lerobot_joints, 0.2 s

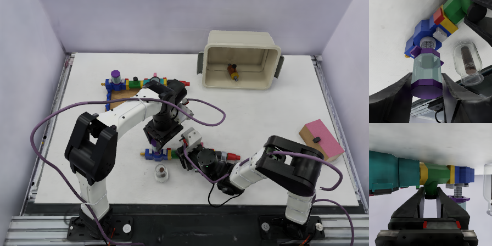R joints 61 107 33 55 19 6, 256 52 53, 72 63 -29, -66 75 0, 21. L joints -35 107 85 -68 0 11, 259 133 100, 0 0 -100, -72 -70 0, 34. Camera -184 49 954, 52 -1 -85, -1 -100 1
{"right_j1.pos": 60.7, "right_j2.pos": 107.2, "right_j3.pos": 33.1, "right_j4.pos": 55.3, "right_j5.pos": 19.2, "right_j6.pos": 6.3, "right_grip.pos": 22, "left_j1.pos": -35.0, "left_j2.pos": 106.6, "left_j3.pos": 84.7, "left_j4.pos": -68.2, "left_j5.pos": 0.1, "left_j6.pos": 10.5, "left_grip.pos": 36}

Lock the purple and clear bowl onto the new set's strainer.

{"right_j1.pos": 60.7, "right_j2.pos": 107.2, "right_j3.pos": 33.1, "right_j4.pos": 55.3, "right_j5.pos": 19.2, "right_j6.pos": 6.3, "right_grip.pos": 0, "left_j1.pos": -35.0, "left_j2.pos": 107.0, "left_j3.pos": 83.4, "left_j4.pos": -66.5, "left_j5.pos": 0.3, "left_j6.pos": 10.3, "left_grip.pos": 0}
